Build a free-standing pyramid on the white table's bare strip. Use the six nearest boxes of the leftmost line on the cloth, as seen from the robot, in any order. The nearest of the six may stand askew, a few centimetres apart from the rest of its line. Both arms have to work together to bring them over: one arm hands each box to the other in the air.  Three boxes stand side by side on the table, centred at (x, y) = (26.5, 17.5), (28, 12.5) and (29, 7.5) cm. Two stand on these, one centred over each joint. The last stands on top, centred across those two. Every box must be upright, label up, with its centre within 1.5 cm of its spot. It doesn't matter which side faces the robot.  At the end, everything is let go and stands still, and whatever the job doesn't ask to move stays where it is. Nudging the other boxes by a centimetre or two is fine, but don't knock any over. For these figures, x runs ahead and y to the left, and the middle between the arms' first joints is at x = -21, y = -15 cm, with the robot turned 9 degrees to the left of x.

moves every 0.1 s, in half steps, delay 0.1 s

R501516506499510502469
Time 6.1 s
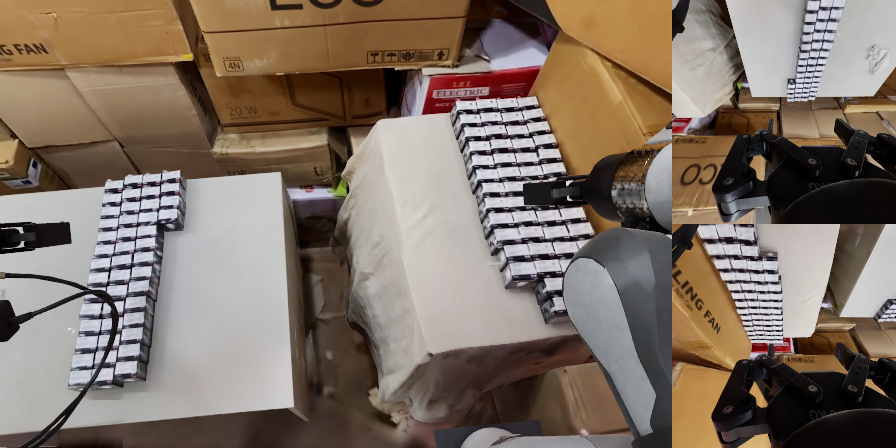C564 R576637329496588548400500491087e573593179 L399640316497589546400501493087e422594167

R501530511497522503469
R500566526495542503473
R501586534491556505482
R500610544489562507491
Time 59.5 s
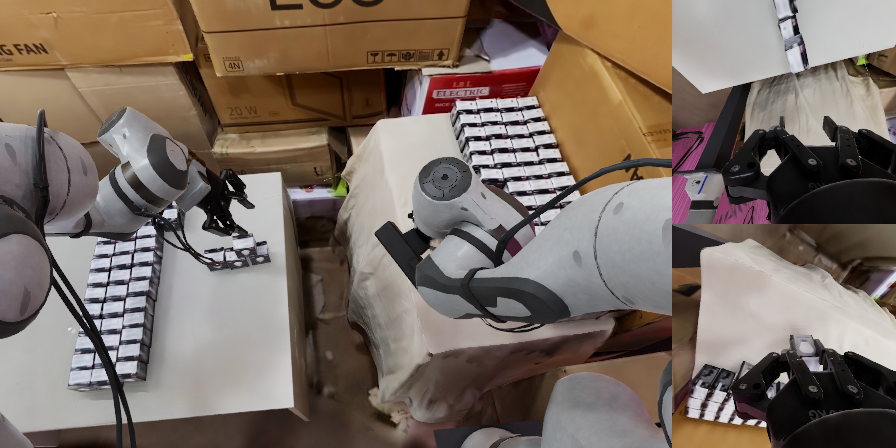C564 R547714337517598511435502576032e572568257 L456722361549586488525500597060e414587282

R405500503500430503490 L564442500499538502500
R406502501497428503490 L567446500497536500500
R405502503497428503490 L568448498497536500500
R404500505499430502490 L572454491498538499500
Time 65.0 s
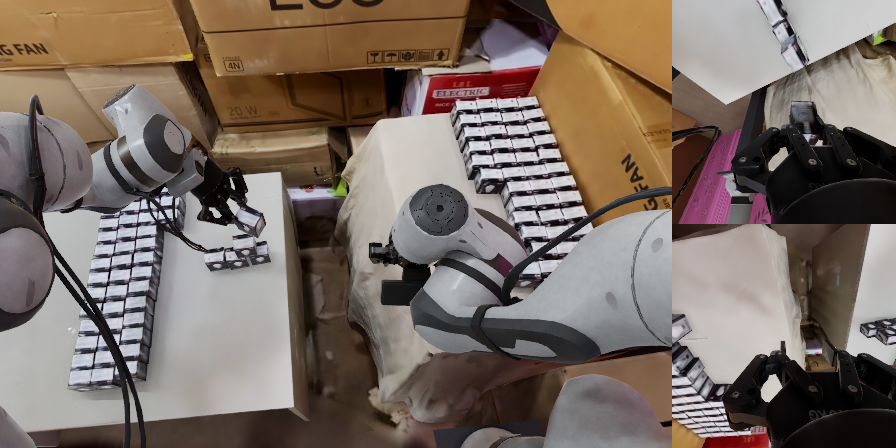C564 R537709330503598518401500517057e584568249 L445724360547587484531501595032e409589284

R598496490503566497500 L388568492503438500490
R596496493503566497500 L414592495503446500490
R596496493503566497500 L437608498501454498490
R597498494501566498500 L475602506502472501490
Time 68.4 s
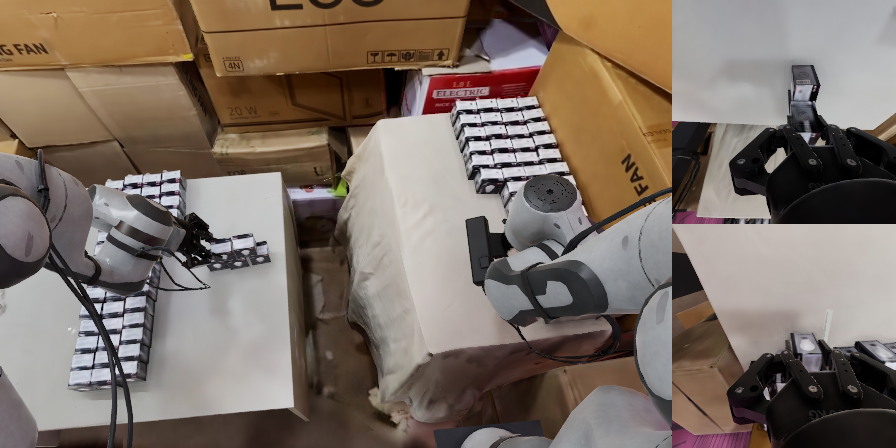C564 R592724328520598499503500600040e574569260 L428762360549587507485501599043e397608296

R500502500501500498465 L500504500500500500511
R500502500500500500468
R500502500500500500468
R500502500500500500468
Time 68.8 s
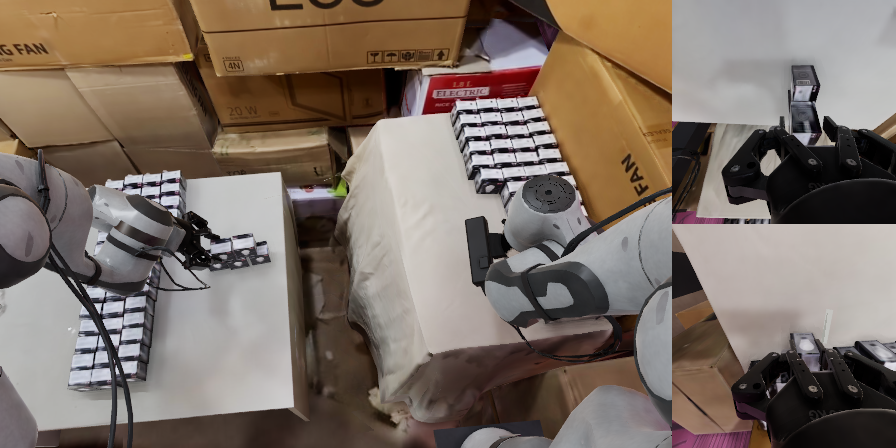C564 R592724328520598499503500600032e574569260 L428762360549587507484501599060e397608296

hold
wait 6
R492496501 L497488500
R483490499 L494474501
R458478497 L490444497
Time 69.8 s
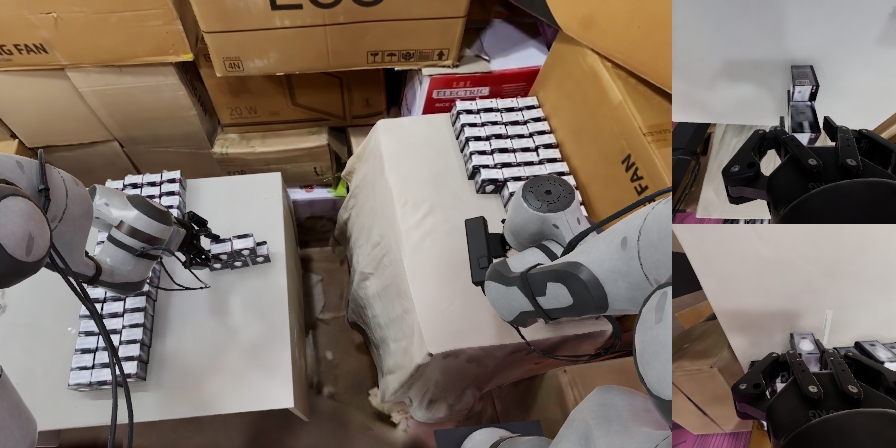C564 R590724328521598500503500600032e575569258 L427761361549587508484500599060e398605294

R447468496 L486422492
R431460496 L499406492500506500500
R424460498498496499490 L515404491498512499500
R412472504498476499490 L539412493497522500500
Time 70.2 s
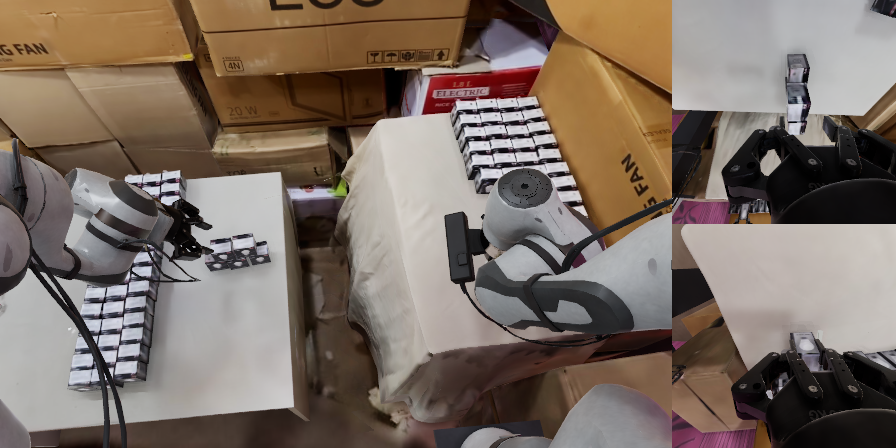C564 R576717327520598500501500600032e581568252 L428743360550586507488499599060e402595287

R410482510498460499490 L552418496499530502500
R410492510499444502490e501502508 L565428499499532502500
R410492512499432502490e500502513 L568432498497534500500
R412494514499428502490 L571438498496536502500
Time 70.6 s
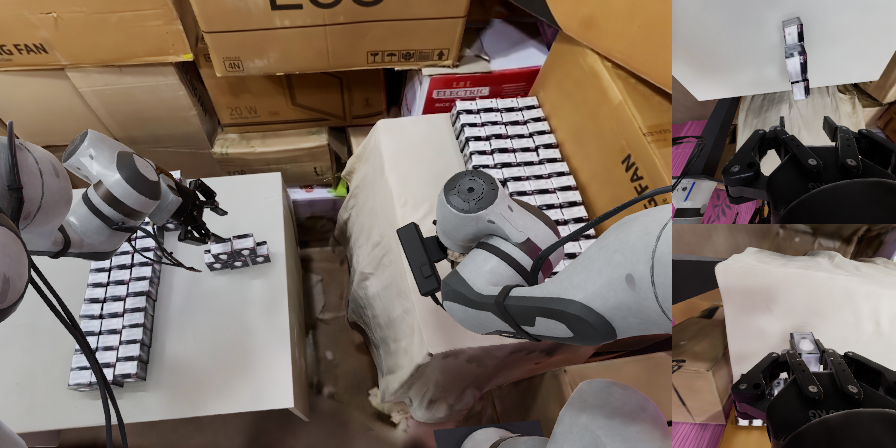C564 R559715329520598506467501595032e581568251 L439729360550586496509499600060e408587282

R411496515499428502490 L571440501499538502500
R409498517499428502490 L577444500499536502500
R409500517497428500490 L577446500497536500500
R411500518497430500490 L578448499497536500500
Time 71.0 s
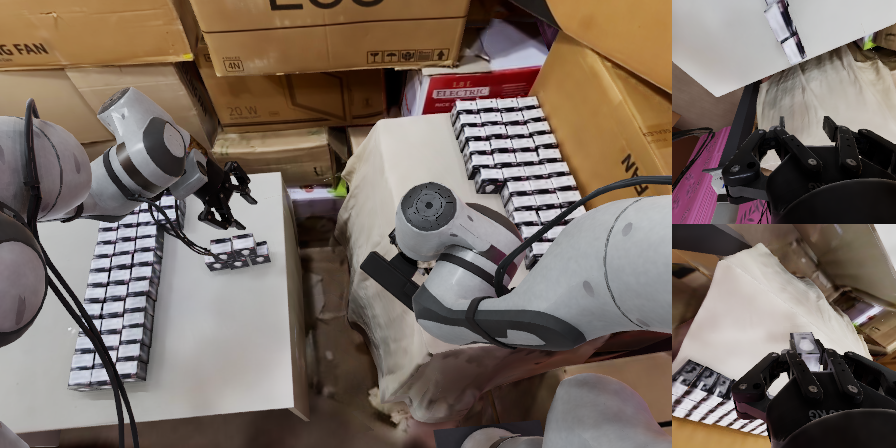C564 R539714332513598515422501563032e575568254 L456717361547586482536499593060e414585280

R408502518497430500490 L579450497499536502500
R407504517499428502490 L582458491499536502500
R408504518497428503490 L583460487497536503500
R414502518496428502490 L580470477497536503500
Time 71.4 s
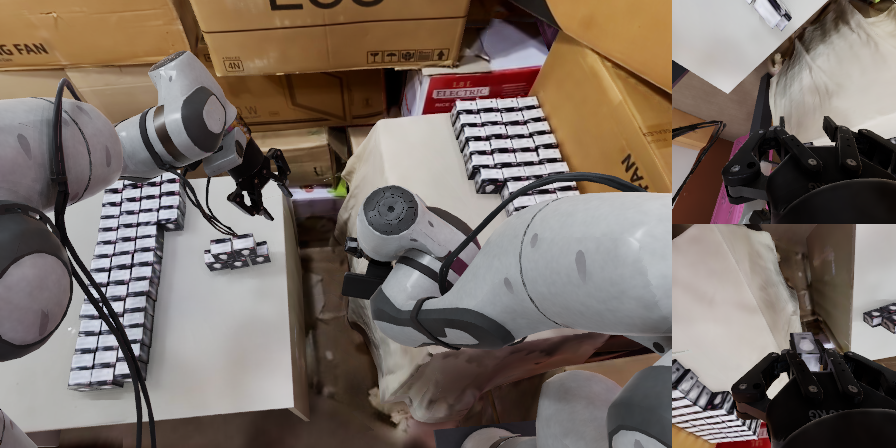C564 R520714335504598519401502514032e563569257 L474706359541586470560499580060e419586281

R418502516497430500490 L578478470499538502500
R437502511499450502490e441512493 L542492480499522502500
R448504510499452502490e451512497 L524504480499518502500
R451502509497442500490 L517510473500526500500
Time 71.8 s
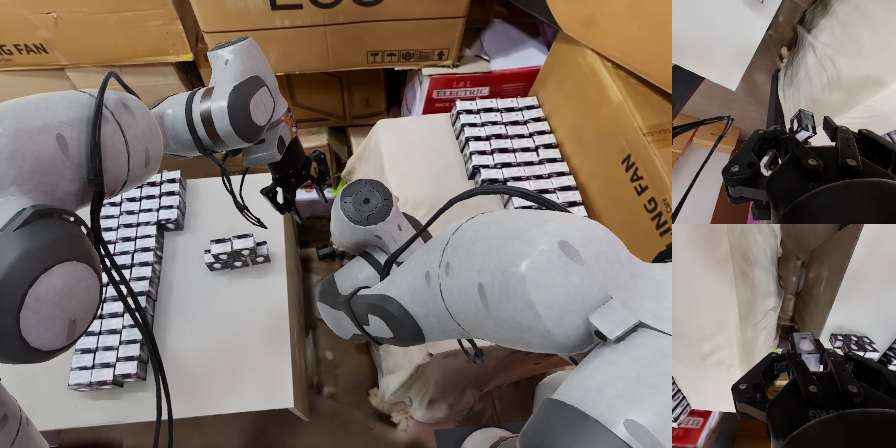C564 R506715337496598518404502471032e550571256 L488703354533586462576500564060e425588283

R462498508496456502490 L525508472499522502500
R479500506496476502490 L515506484500512503500
R492498501499490502490 L493502497
R496500499 L490502500
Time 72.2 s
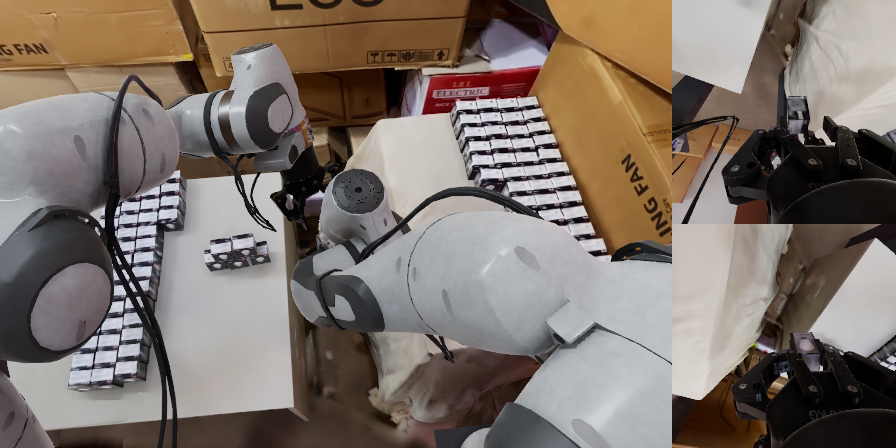C564 R499715338491599515416501446032e546572257 L492704350528586458584499554060e426589284

L497500497
hold
L496500499
L496500499
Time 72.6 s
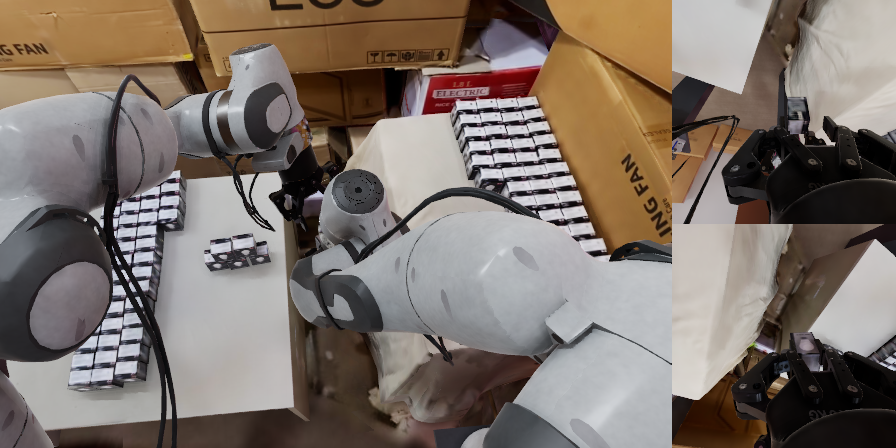C564 R499715338491599515416501446032e546572257 L492704350528586458584499554060e426589284

L496500499
L496500499
L496500499
L496500499
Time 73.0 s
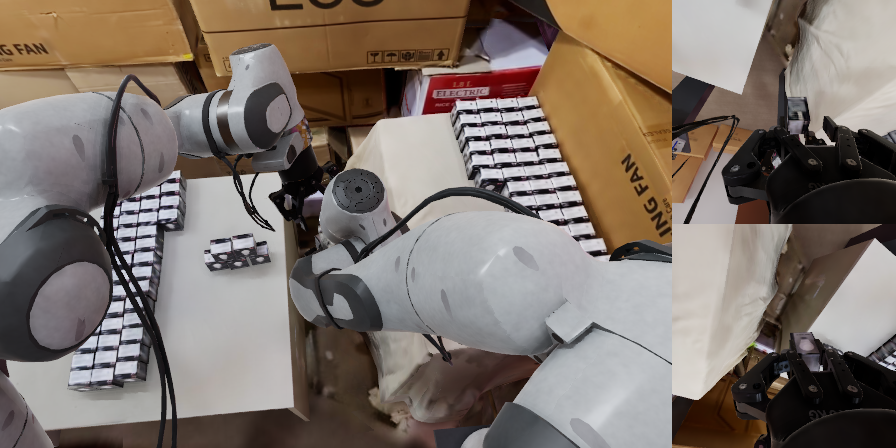C564 R499715338491599515416500446032e546572257 L492704350527586458584500554060e426589284

hold
hold
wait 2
L503510493
L507522488
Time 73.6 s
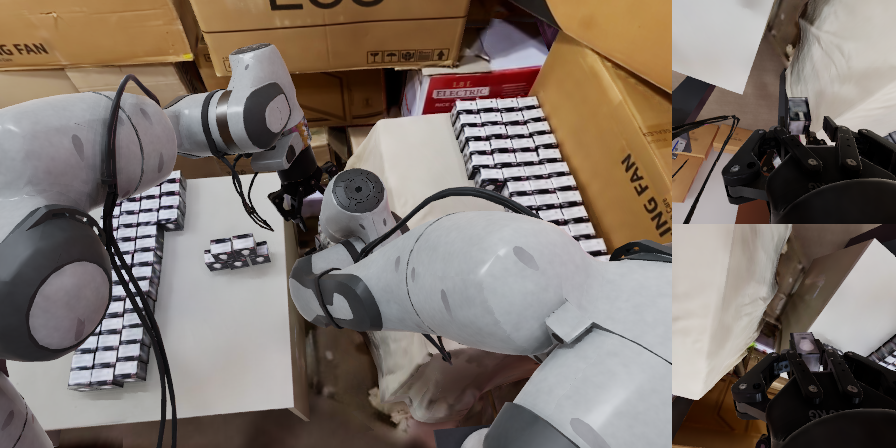C564 R499715339491599515416500446032e546572257 L491705350527586458584500554060e426589284

L511536483
L512544482
L511538483
L510528488
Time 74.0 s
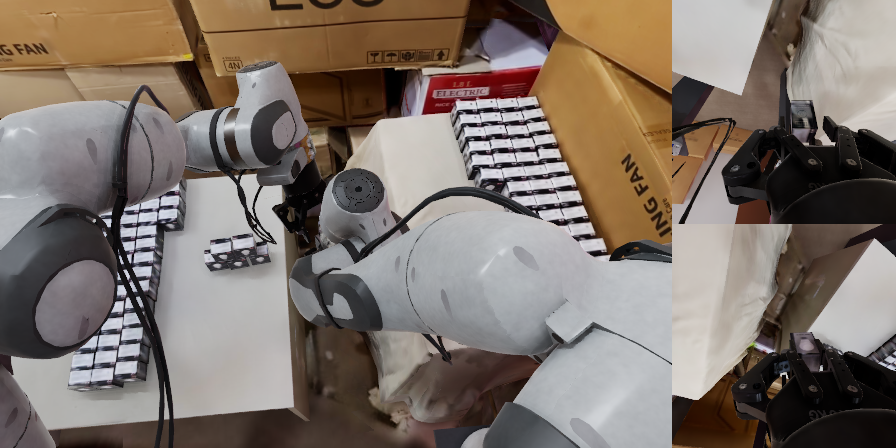C564 R499715338491599515416500446032e546572257 L493713346527586457584501554060e427590285

L508514493500500500460
L505510497500500500460
L503506500501500498460
L502504501501500498460
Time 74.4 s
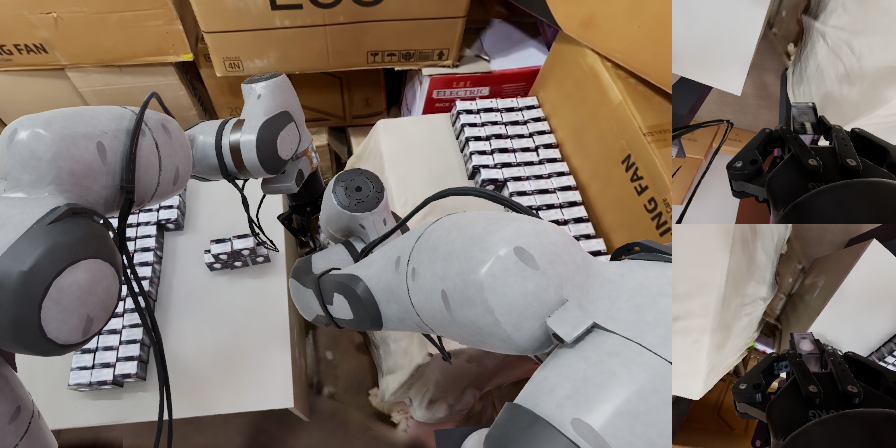C564 R499715338491599514416500446032e546572257 L494714345527587458584500554037e427591286

L500502500500500500463
L500502500500500500468
L500502500500500500468
R500498500500500500525 L500502500500500500468
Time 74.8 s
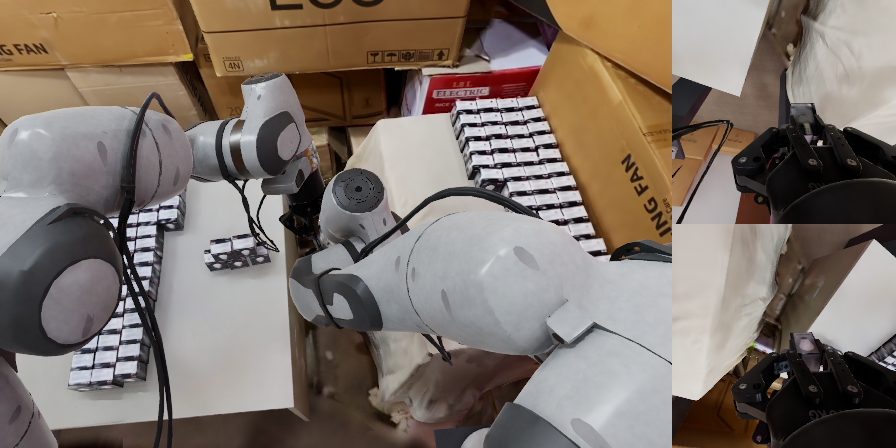C564 R499715338491599514416500446032e546572257 L494714345527587458584500554032e427591286

R500498500500500500525
R501500498500500500525
R503500497500500500518
R519474474501500498509 L492500514
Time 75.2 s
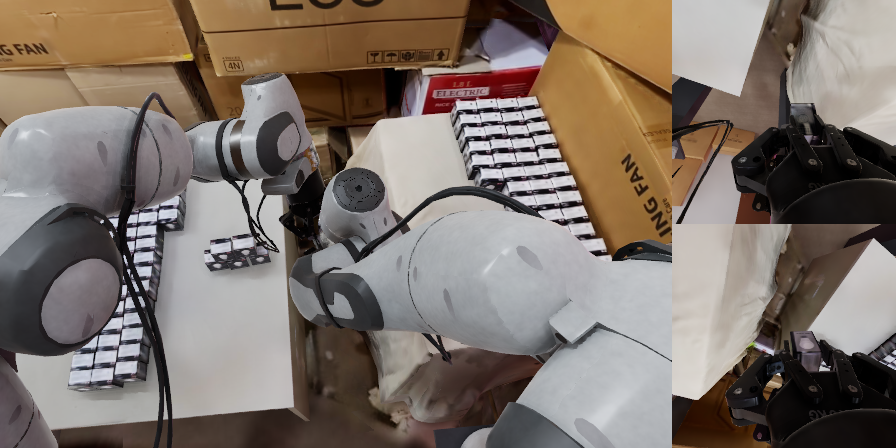C564 R499715338491599514416500446052e548572257 L494715345527586458584500554032e427591286

R525464463 L492500514
R542438429 L488496521
R548436434 L467494540498496499490
R548430434e680500458 L442490566500490500490
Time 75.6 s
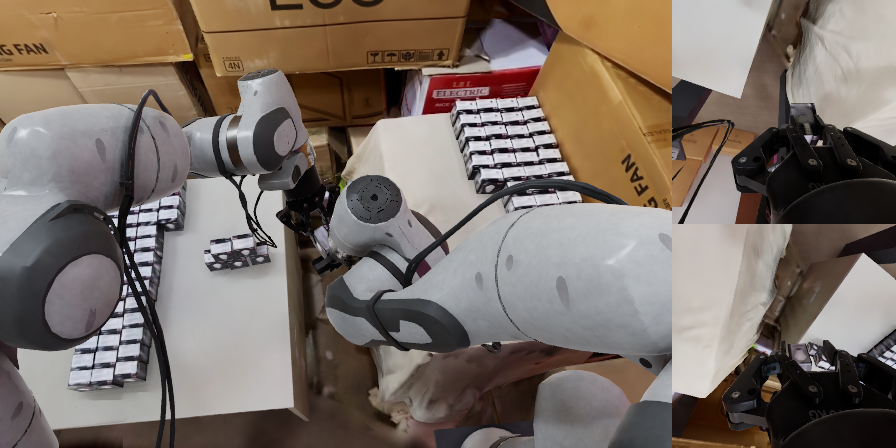C564 R505706329491599514416500446057e568569254 L491714350527587459584500555032e425592287

R532454457 L409492562498472499490
R511492486 L397496545498456499490
R492514504 L388498520501442498490
R493508502 L386500508501436498490
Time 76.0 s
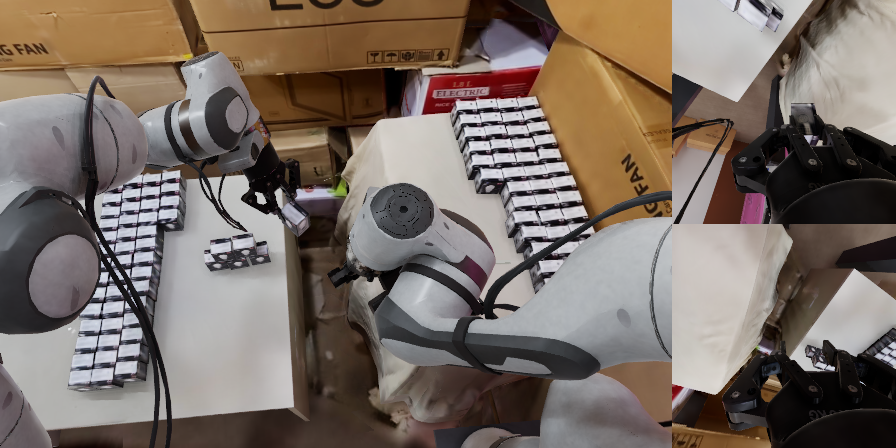C564 R509700323491598515416501446057e587569250 L469714361539586468563501578032e418590285

L389504495501434498490
L389510495500436500490
L391530495502436501490
L399544495503434500490
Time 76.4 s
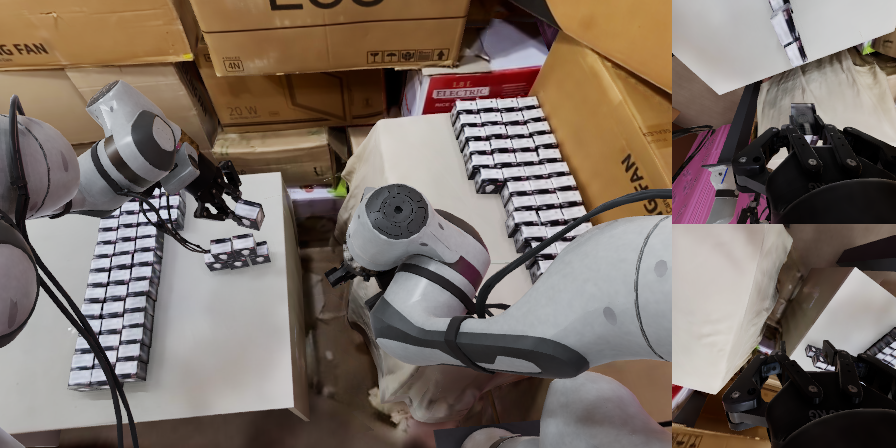C564 R509700323491598515415501447057e585568250 L445716361549587490519501598032e411584279

L427576495503444500490
L451592497501456498490
L485590506500476500490
L498578506503490500490
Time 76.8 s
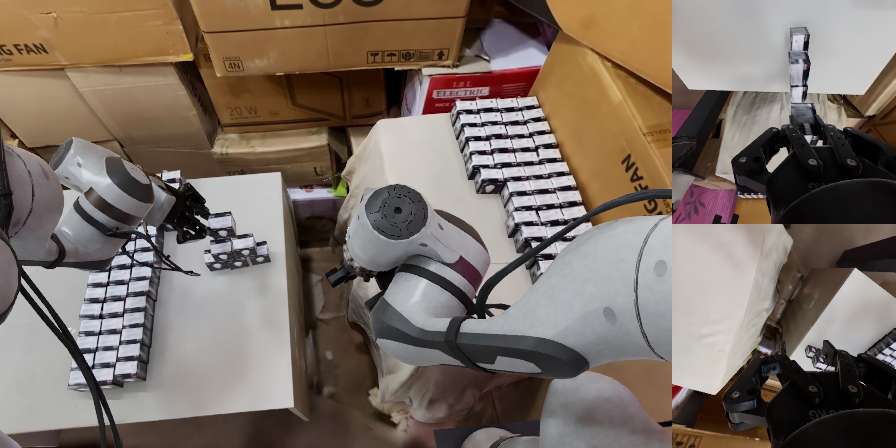C564 R509700323491599515416501446057e585568250 L433731360549587505488501599032e407586280

L507540508
L505520504
L502504501
hold
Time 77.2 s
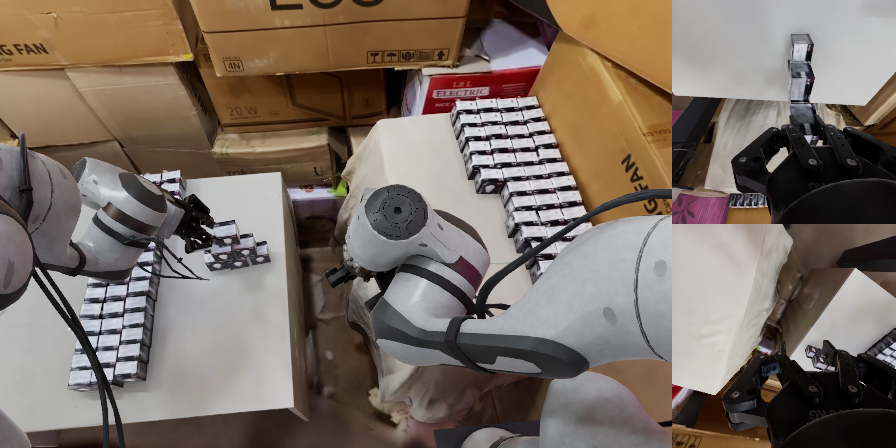C564 R509700323491599515416501446057e585568250 L433740360549587507485500599032e405592286

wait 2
L500506503
L500512503
L502518501
L502520501
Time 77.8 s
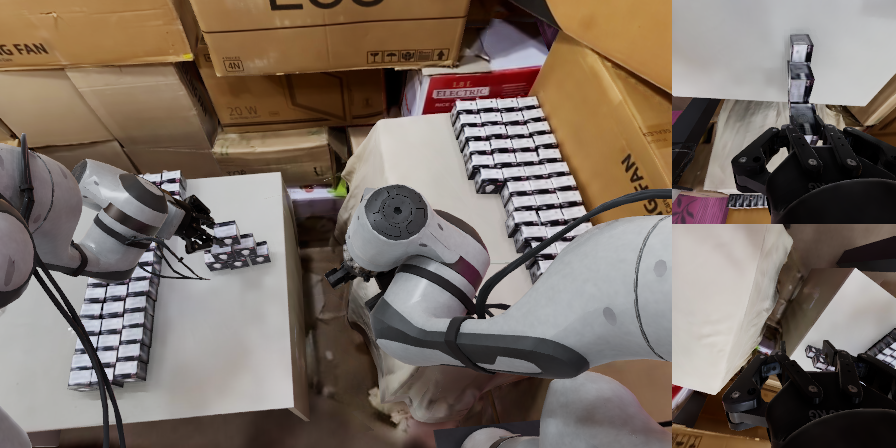C564 R509700323491599515416501446057e585568250 L433742360549587508485500599032e404593287

L500520500
L499520502
L500516503
L500512503
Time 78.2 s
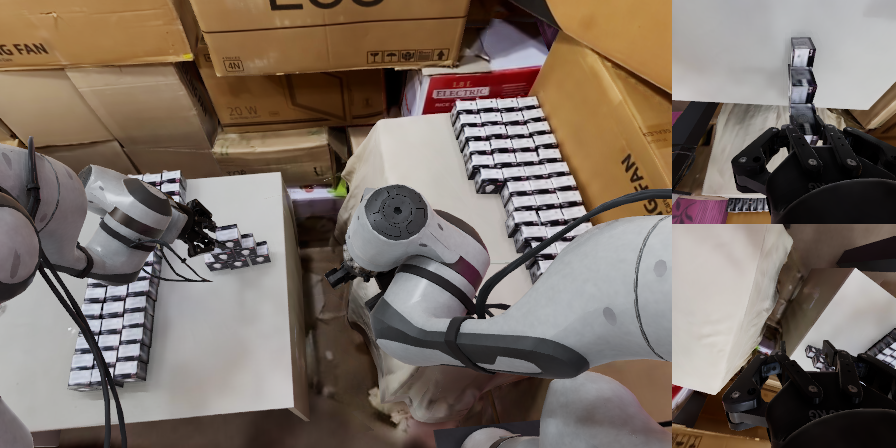C564 R509700323491599515416501446057e585568250 L433747360549587508485500599032e403596289

L502508501
L500504500
L500502503500500500528
L500500503500500500528
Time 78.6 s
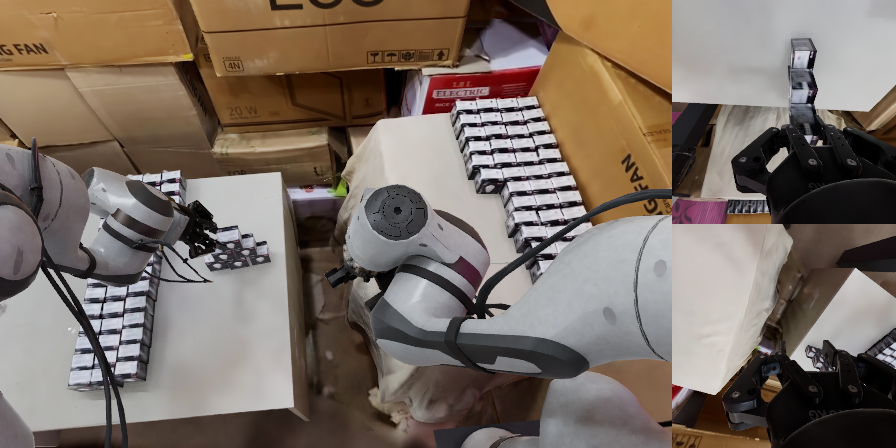C564 R509700323491599515416501446057e585568250 L433748360549587508485500599032e403597290

L500502500500500500528
L500500500500500500521
L500500500500500500511
hold
